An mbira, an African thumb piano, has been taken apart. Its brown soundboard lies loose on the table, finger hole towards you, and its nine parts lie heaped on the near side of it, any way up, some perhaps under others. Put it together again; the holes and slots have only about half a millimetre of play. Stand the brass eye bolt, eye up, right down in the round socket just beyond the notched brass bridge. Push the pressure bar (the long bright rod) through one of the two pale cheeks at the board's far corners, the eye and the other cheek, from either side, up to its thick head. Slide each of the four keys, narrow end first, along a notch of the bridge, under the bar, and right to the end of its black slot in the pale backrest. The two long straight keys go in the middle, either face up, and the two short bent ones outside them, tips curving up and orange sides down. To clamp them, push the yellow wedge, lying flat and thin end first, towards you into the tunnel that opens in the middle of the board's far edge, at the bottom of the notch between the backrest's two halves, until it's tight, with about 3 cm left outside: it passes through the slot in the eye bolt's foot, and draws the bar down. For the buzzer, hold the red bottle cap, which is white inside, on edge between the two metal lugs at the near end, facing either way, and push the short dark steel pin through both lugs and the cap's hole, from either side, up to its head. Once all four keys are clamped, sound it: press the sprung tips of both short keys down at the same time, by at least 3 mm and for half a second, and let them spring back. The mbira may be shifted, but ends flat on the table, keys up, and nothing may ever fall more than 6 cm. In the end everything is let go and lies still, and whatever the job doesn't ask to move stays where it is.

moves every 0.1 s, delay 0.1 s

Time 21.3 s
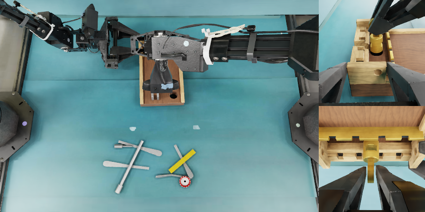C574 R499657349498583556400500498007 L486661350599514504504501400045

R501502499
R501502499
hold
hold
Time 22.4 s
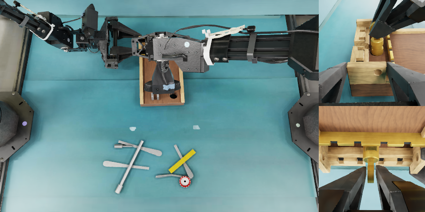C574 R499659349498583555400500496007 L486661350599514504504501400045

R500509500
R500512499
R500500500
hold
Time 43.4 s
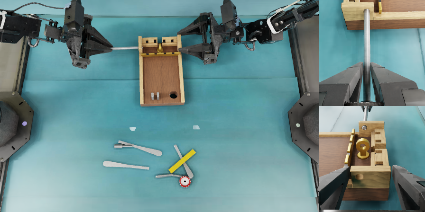C574 R514661352401514496496501600045 L464662346582557503503500400007

L506500499
L507500499
L508500499
L506500499
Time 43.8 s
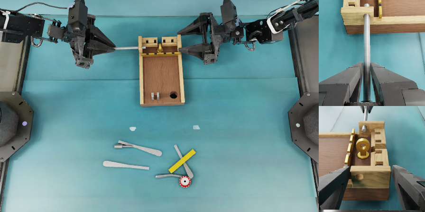C574 R514661352401514496496501600045 L466662347582557503503500400007

L507500498500501500494
L508500499
L507500499
L507501499
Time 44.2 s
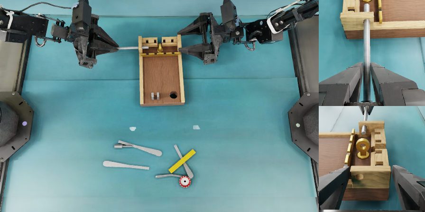C574 R514661352401514496496501600045 L468662347582557502503500400007

L508500499
L506500499
L506500499
L508500499
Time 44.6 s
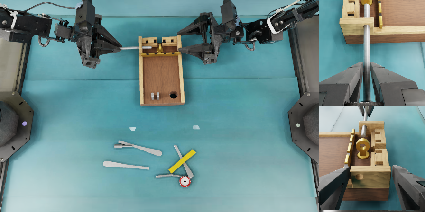C574 R514661352401514496496501600045 L470662347582557502503500400007

L507500499
L507500499
L507500499
L507500499
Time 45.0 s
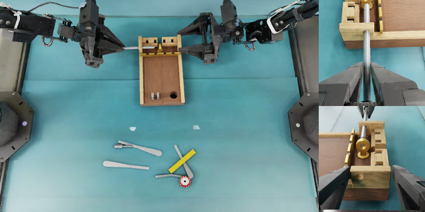C574 R514661352401514496496501600045 L473662347582557502503500400007

L507500499
L508500499
L506500499
L507500499
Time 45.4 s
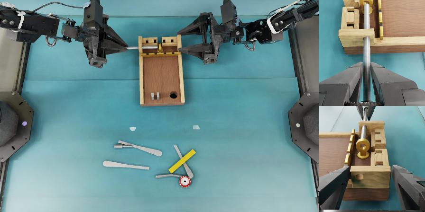C574 R514661352401514496496501600045 L475662347582557502503500400007

L507501499
L507500499
L507500500
L508500500
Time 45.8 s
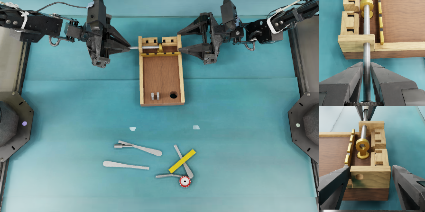C574 R514661352401514496496501600045 L477662347582557502503500400007

L505500500
L503501500
hold
hold
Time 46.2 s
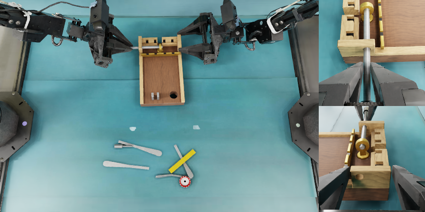C574 R514661352401514496496501600045 L479662347582557502503500400007

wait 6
L500499500
hold
hold
hold
L499500500500500500518
L499500500500500500518
L499500500500500500514
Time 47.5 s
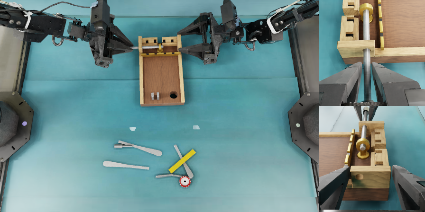C574 R514661352401514496496501600045 L479662347582557502502500400016

L500498501
hold
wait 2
L496494501
L492489501
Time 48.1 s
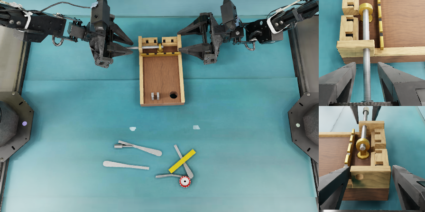C574 R514661352401514496496501600045 L479663347582557502502500400024

L485482500501499499500
L478478501503497498500
L468486502502496499500
L464495501
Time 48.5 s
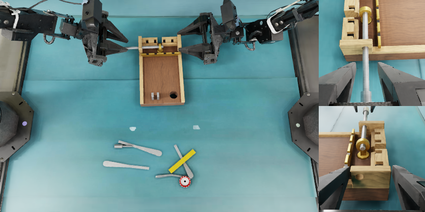C574 R514661352401514496496501600045 L475657346583556503503501400024

L464501501
L472502501
L479507499500501501483
L484511499499501502483
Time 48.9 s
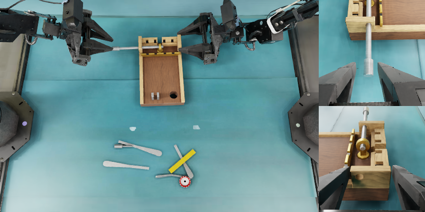C574 R514661352401514496496501600045 L464657346583556505505501400020

L487511499499501502491
L489512499
L491510499498501501500
L495510499
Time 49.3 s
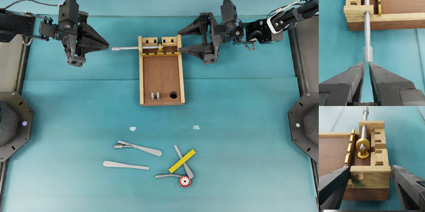C574 R514661352401514496496501600045 L461659346582557503503501400004

L499511500
L501511500
L502510501
L502506501
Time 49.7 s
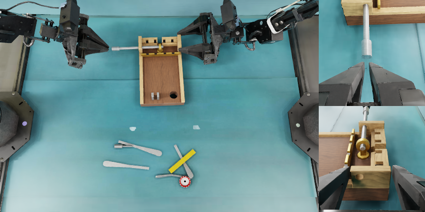C574 R514661352401514496496501600045 L461662346582557502503500400004

L502503500
L502502500
L501502500
hold
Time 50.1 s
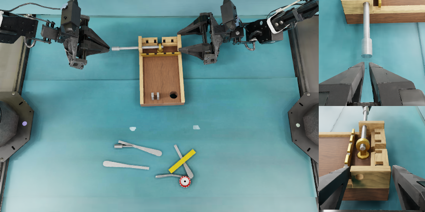C574 R514661352401514496496501600045 L461663346582557502503499400004

hold
hold
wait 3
L503499501
L506499501
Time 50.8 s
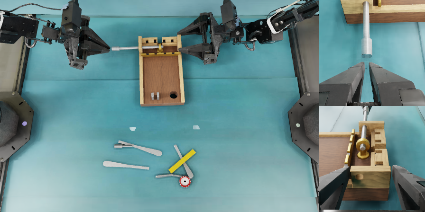C574 R514661352401514496496501600045 L461663346582557502503500400004

L507499500
L508500500
L508501500
L506500501
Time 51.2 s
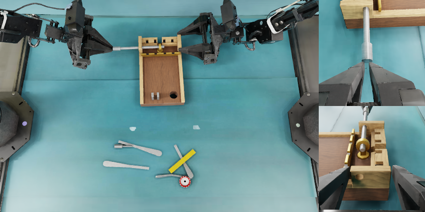C574 R514661352401514496496501600045 L464663347582557502502501400004

L506499501
L507499501
L506500500
L507500500
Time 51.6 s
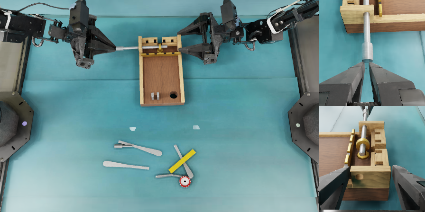C574 R514661352401514496496501600045 L466663347582557502502500400004

L507500501500499500500
L506500500
L507500500
L507499501
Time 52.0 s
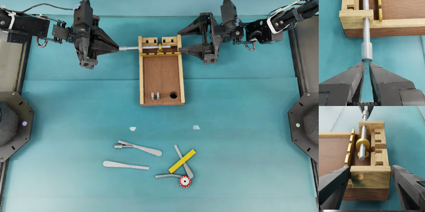C574 R514661352401514496496501600045 L468663347582558503503501400004

L506499501
L506500500
L507500501
L507499501
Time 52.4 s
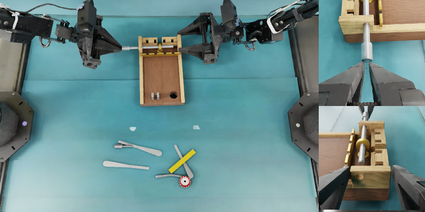C574 R514661352401514496496501600045 L471663347582558503503501400004

L507499500
L507499501
L506499500
L506500501
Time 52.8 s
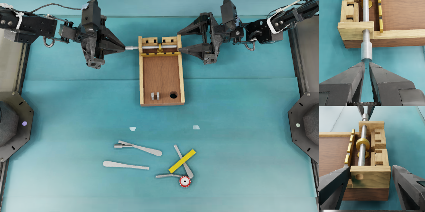C574 R514661352401514496496501600045 L473663347582558503502501400004

L507499501
L507499501
L507499500
L508498501
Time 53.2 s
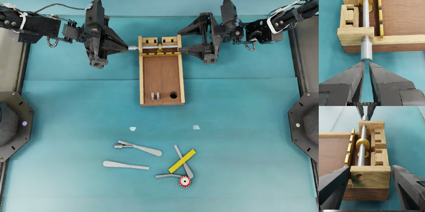C574 R514661352401514496496501600045 L476664347582558503503501400004

L506499501
L507499501
L508499501500499499500
L507498501
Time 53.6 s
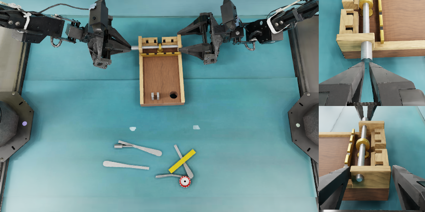C574 R514661352401514496496501600045 L477664347582558503503501400004

L506497500
L504497499
L504496499
L504496499
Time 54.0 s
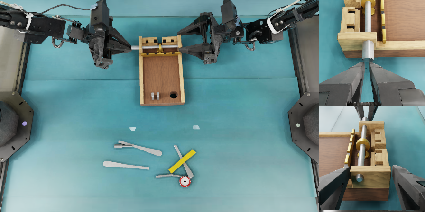C574 R514661352401514496496501600045 L478665347581558504504500400004

L504496499
L504495498
L504495498
L503495499
L503496499
L503496499
L500496498
L496496497
L492486493501500498519
L488478488502500498519
L488480476495502500511
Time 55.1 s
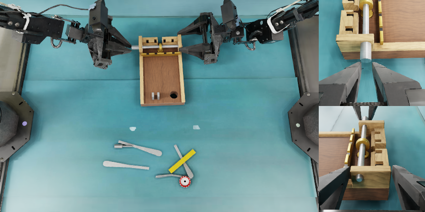C574 R514661352401514496496501600045 L478662346583556504503502400016

L488491465486504504500
L489500473488504505500
L491504471489505507500
L492507465486506510500
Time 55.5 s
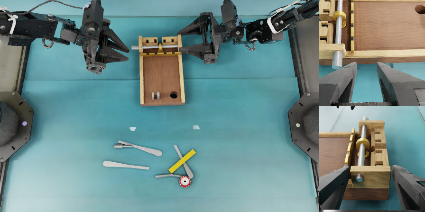C574 R514661352401514496496501600045 L477656336582557493499490401022

L492507471489505509500
L493506470490507510500
L493505468489507512500
L495504475492506510500
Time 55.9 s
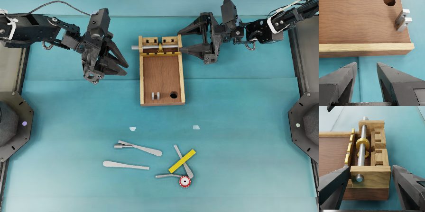C574 R514661352401514496496501600045 L476657324575563477493473404022

L495504473494507511500
L495504470494507513500
L496503475495506511500
L497504473497507513500
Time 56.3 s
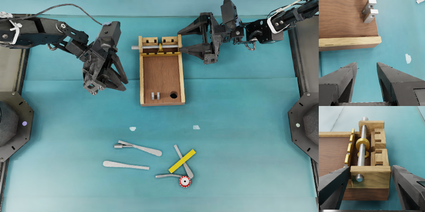C574 R514661352401514496496501600045 L476657312563569464489462408022

L496504471498508515500
L497504475499507512500
L497503474502507513500
L497504472503507515500
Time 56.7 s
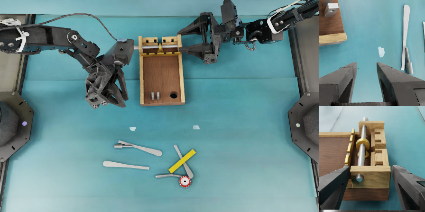C574 R514661352401514496496501600045 L476658300548576455487456411022

L498504476503507513500
L498504475505507512500
L497506474508506515500
L498506477507505512500
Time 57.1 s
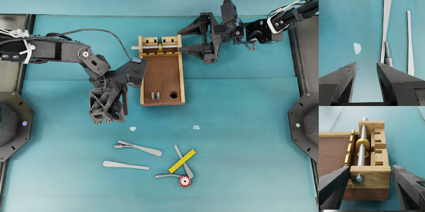C574 R514661352401514496496501600045 L476657289531583454486456411022

L498507475509506511500
L499507474512505512500
L500506478511504510500
L500506476514504508500
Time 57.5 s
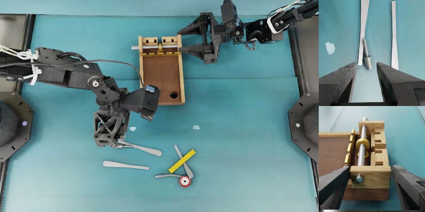C574 R514661352401514496496501600045 L475658277514591461485463408022

L502506476516503508500
L502506479514503506500
L502508481515501504500
L503510487516498503500
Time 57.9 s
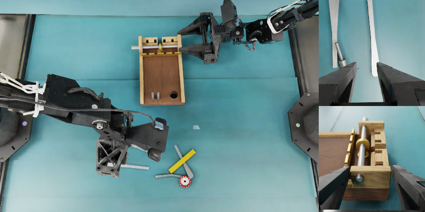C574 R514661352401514496496501600045 L475659265503597477484478404022

L504509488516499503500
L503507495511500501500
L504509501510498501500
L504512505511495501500
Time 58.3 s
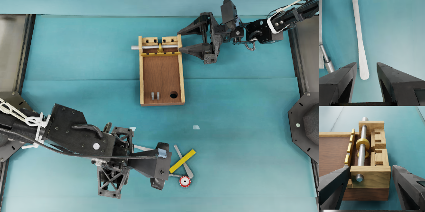C574 R514661352401514496496501600045 L475660259500599490484490402022

L504513504511496501500
L503510504507498500500
L503510507504499499500
L505510509
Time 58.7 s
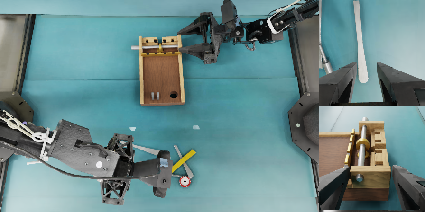C574 R514661352401514496496501600045 L475663258499600499487499401022

L504511509
L502513509
L501512509
L500510509
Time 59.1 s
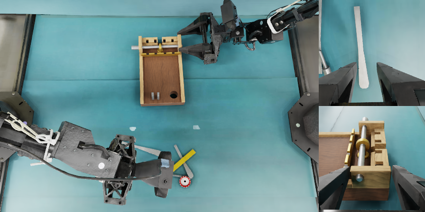C574 R514661352401514496496501600045 L476665258500600499487499401022

L499508510
L500507510
L499507510
L500505508
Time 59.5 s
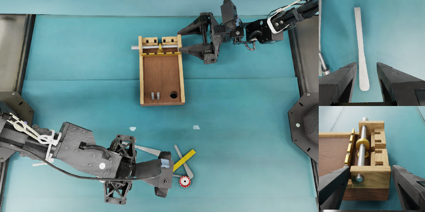C574 R514661352401514496496501600045 L476666258500600500487500401022

L500503506
L501502505
L501501503
hold
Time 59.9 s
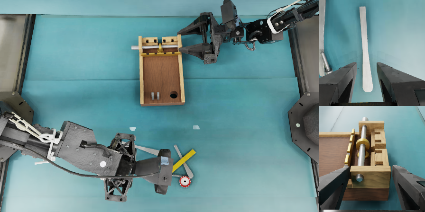C574 R514661352401514496496501600045 L476667260500600501488500401022

hold
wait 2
L499504500
L499508500
L499511501
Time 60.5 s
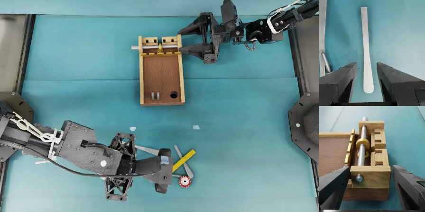C574 R514661352401514496496501600045 L476668260500600501488501401022

L499510501
L499507500
L499507501
L500507500
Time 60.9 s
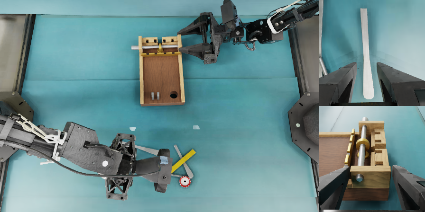C574 R514661352401514496496501600045 L476671260500600501488501401022

L500507500
L500507500
L499507501
L499505501
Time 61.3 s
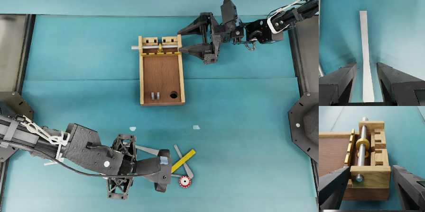C574 R514661352401514496496501600045 L476674260500600501488501401022

L500503500
L499503500
L499503500
L499503500
L499503501
L499503500
L499503500
L499503500
L499503500
L499503500
L499503500
L499503501
L499503501
L499503500
L499503501
L499503500500499501478
L499502500500499501478
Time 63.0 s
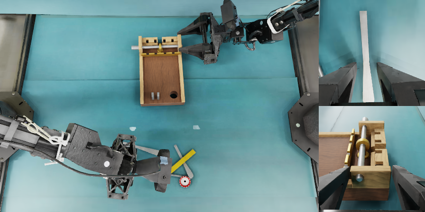C574 R514661352401514496496501600045 L476674260500600500488500401016

L499502501500500501490
L500502501500500500494
L500502501500500500494
L499502501500500501494
L499502501
L500502501
L500502501
L499502500
L499502501
L499502501
R498500500500498500490 L501491504499499498494
R497499502500497500490 L502480506499498495494
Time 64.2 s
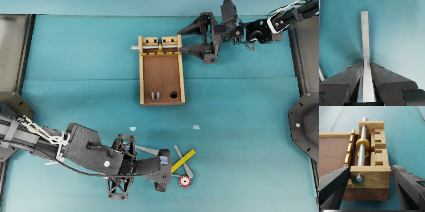C574 R514661352401514496496501600045 L476674260500600500489500401007

R493499503500493500490 L504475513498490495494
R490500504500490500490 L507474517499483496494
R489500504500489501490 L508480520499479498494
R489500504500488501490 L509484521499478499494
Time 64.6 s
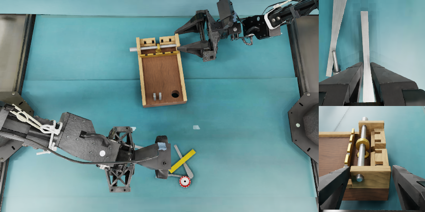C574 R512661353402514488488501599045 L476669265502600500503500400007

R490500504500488500490 L511485520499478499494
R490500504500488500490 L512485520499478499494
R490500503500490500490 L513485520499478499494
R491500502500491500490 L512486520499478499494
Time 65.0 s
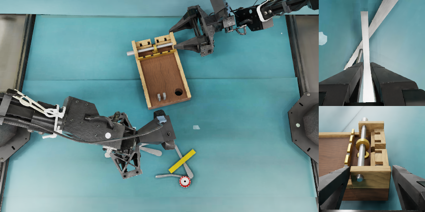C574 R508661354404514474474502597045 L478667272501600500531500405007

R494500502500495500490 L512487520499478500494
R496500500 L512488521500479500494
R498500500 L512490521500479500494
R498500500 L511491521500478500494
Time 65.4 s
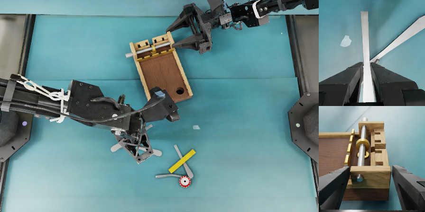C574 R507661355406514469469502595045 L481664280499600500557500417007

R498500500 L511490522500478500494
R498499499 L511490523500478500494
L511491522500478500494
L512491523500478500494
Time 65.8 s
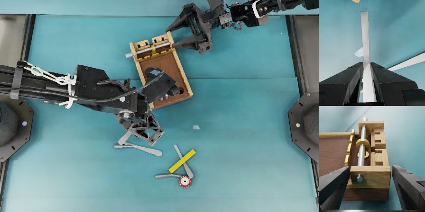C574 R507661355406514469469502595045 L483662288498600500578501437007

L512490522500479500494
L511490523500478500494
L511490523500478500494
L511489523500478499494
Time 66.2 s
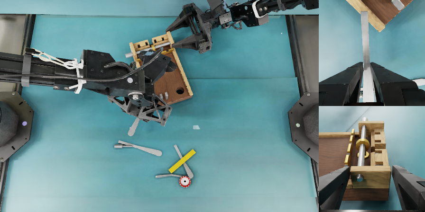C574 R507661355406514469469502595045 L486661295497600499592503461007

L511490523500478500494
L511490523500478500494
L511490524500478499494
L511489523500478499494
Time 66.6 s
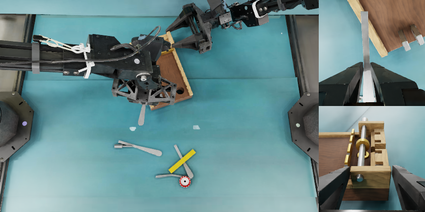C574 R507661355406514469469502595045 L489659305496600498600504492007

L511489524500478499494
L511489524500478500494
L513488530501482498494
L514487534501487496494
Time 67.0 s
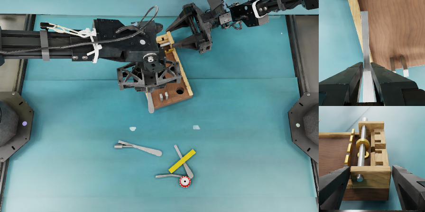C574 R507661355406514469469502595045 L492657313496600498598504519007

L514487534502490495494
L509489523501493496494
L508495517501496497494
L508498515501497498494
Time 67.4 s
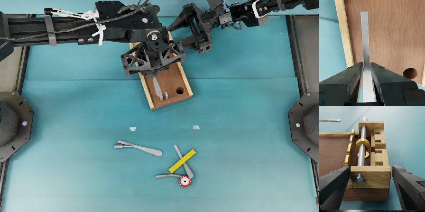C574 R507661355406514469469502595045 L495656322500600498596501528007

L509500515501497499494
L508499516501497498494
L506497514501497498494
L505495509
